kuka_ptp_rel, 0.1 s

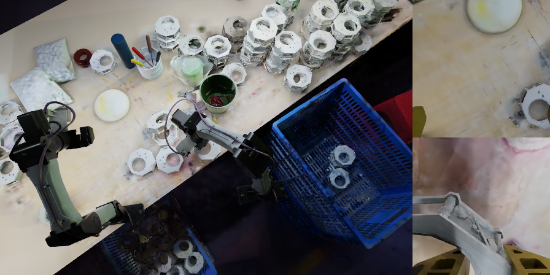R joints 44 110 82 -63 0 -81, 254 -66 65, 0 0 -100, 81 58 0, 25. L joints 13 78 98 -83 6 12, 279 358 302, 46 1 -89, -1 -100 -1, 94. Camera -43 -60 1133, 28 -4 -96, -15 -99 0

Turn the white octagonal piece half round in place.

R: PTP_REL {A1 0.00, A2 0.05, A3 -0.03, A4 0.07, A5 0.00, A6 0.00}
R: GRIP(20.3)
